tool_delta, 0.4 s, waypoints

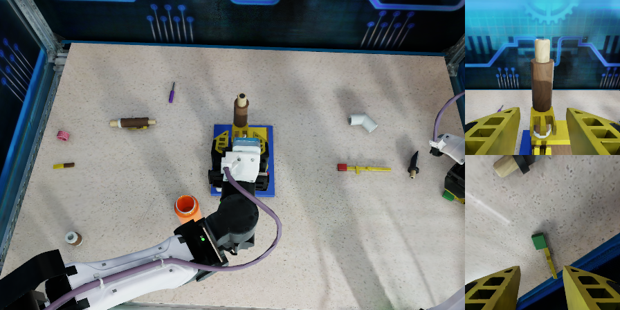R 518 755 287, 12 99 -7, 75 -4 66, 39. L 18 573 303, 4 0 100, 100 0 -4, 42. Camera 826, 1 90 43, 100 -1 0

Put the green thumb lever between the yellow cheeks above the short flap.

R491500503501508469499 L500500500500500501501
